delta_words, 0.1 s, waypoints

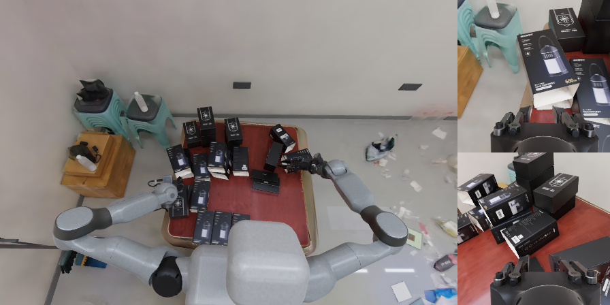R 330 1147 551, -69 62 38, 58 15 80, 34. L -270 1185 472, -8 79 61, 99 0 14, 38. Camera 1368, 2 88 48, 100 -2 0

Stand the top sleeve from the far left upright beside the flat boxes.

R left 24 up 9 near 23 ccw 1 tipleft 7 open 19 L left 4 up 1 away 6 tipaway 1 ccw 7 close 14
